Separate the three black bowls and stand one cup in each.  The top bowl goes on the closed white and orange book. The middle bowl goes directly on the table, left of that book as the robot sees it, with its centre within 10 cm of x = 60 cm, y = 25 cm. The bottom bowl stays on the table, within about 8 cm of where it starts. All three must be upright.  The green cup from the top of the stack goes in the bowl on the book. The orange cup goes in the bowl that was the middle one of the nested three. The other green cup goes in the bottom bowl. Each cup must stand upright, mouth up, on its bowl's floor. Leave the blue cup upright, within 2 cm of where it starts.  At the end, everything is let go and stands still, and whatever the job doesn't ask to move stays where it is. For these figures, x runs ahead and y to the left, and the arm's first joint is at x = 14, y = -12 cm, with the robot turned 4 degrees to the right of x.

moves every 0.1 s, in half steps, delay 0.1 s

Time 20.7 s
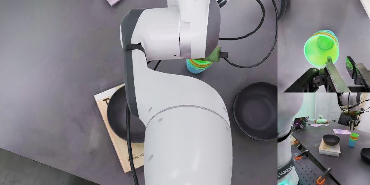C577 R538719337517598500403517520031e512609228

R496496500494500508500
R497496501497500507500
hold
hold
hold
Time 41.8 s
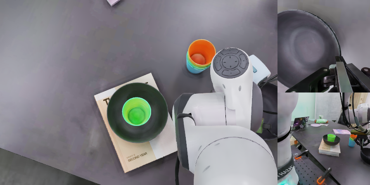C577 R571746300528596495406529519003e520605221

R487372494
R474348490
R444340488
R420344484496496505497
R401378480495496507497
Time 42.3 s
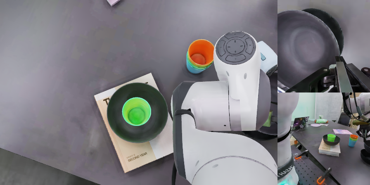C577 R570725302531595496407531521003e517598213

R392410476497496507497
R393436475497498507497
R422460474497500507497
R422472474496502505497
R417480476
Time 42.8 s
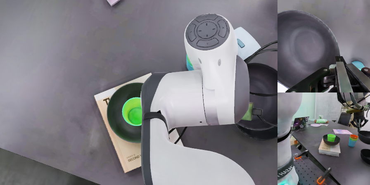C577 R554710303530595496406530518003e511591204

R402480479
R419482480
R417482481
R415484480
R404486479
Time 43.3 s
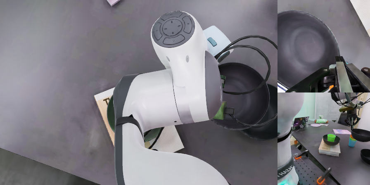C577 R540710303530595496406530518003e507590202

R422486479
R418486477
R416488478
R407488478
R425488478
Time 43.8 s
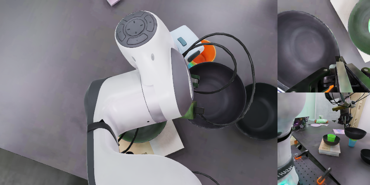C577 R525710303530595496406530518003e504590201

R420486478
R418486479
R407486478
R426486480
R422486483
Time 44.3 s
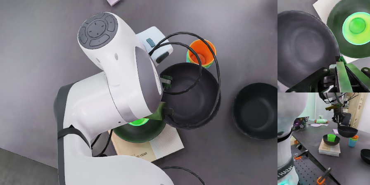C577 R510710303529596496406530518003e501590201

R420486484
R410486486
R426486489
R423486492
R419490495
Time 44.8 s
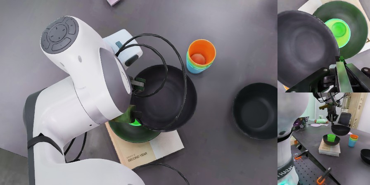C577 R495710302529596497406529518003e498590201

R408492496
R425494497495502502497
R420494497495502502497
R418496499494502504497
R407494498494502504497
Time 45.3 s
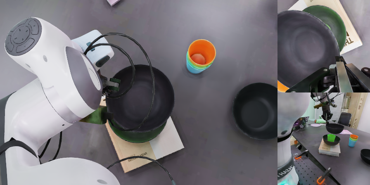C577 R481710302529596497406529518003e495591203

R425494497495502502497
R420494497495502502497
R418494499493502501497
R407494498493502501497
R424494499493502501497
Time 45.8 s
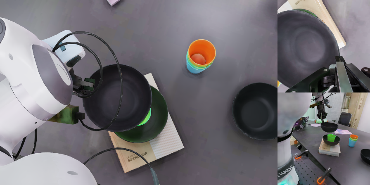C577 R467710302529596498406529518003e492592206

R419496499493504501497
R416496498493504501497
R406496500495502502497
R423494496495502502497
R420494497493502501497
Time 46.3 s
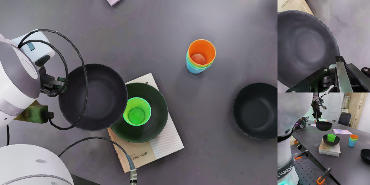C577 R452710302529596498406529518003e487596210

R418494499493502501497
R406494500493502501497
R424494499493502501497
R422500498493502501497
R419506499493502501497
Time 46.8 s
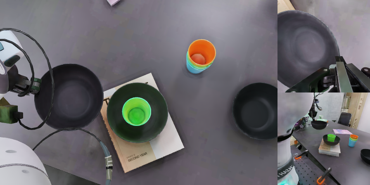C577 R437711303529596498406529518003e482600214

R409510499493502501497
R426506498493502501497
R430522500493502501497
R434534501494502499497
R429548502494502499497
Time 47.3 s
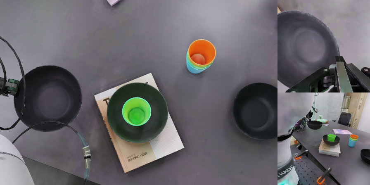C577 R424714303528596497406528519003e476605218

R445536500
R456548500
R468556503
R473560506
R477554507
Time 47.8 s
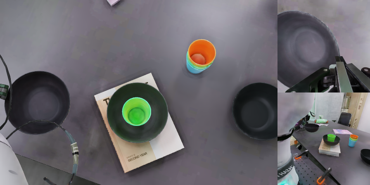C577 R415725302528596495406529519003e471613223

R481550509
R484540511
R489532510
R491524511
R491518509
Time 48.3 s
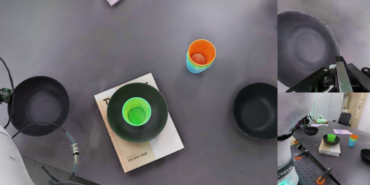C577 R414735302529596494406530519003e468619227

R491514509
R491512509
R492512508
R492514508
R492510508
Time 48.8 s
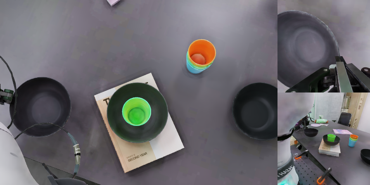C577 R413739302529596494406529519003e468621228

R492504508
R492498508
R492494508
R492492508
R495494507
